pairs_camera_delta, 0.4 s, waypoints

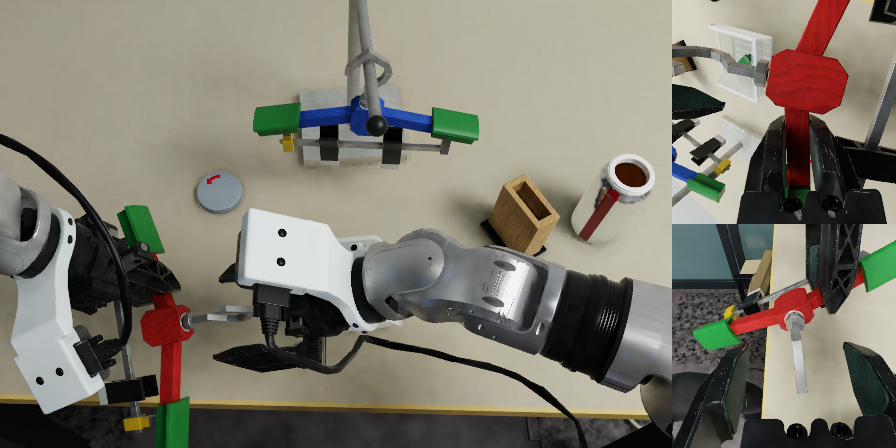R -85 73 543, -89 21 41, 0 -89 45, 61. L -146 55 572, 53 34 78, -82 44 37, 14. Camera 670, 0 -46 -89

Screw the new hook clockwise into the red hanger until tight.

R: position x=+0 y=-2 z=+1 rotation rx=+40.4 ry=-9.1 rz=-17.8 grip=+1 | L: position x=+0 y=+0 z=+0 rotation rx=+0.2 ry=-0.1 rz=+0.3 grip=-14
